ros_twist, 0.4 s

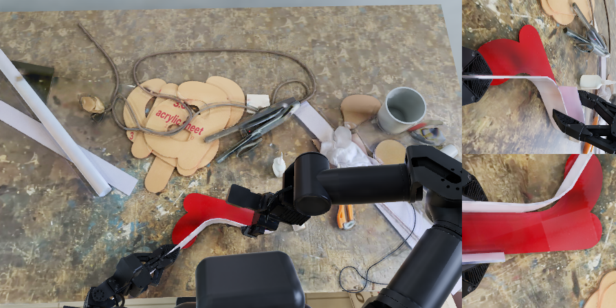R 298 -29 26, 12 33 -94, 95 -30 1, 64. L 207 176 38, 53 -62 -57, -76 -65 0, 3. Camera 66 7 1168, 35 1 -94, -1 -100 -1

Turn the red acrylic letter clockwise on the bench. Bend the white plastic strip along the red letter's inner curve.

right_twist: {linear: {x: 0.000, y: 0.000, z: 0.000}, angular: {x: 0.00, y: 0.00, z: 0.00}}
right_gripper: {position: 0.024}
left_twist: {linear: {x: -0.009, y: -0.006, z: -0.001}, angular: {x: -0.01, y: -0.01, z: 0.08}}
left_gripper: {position: 0.000}
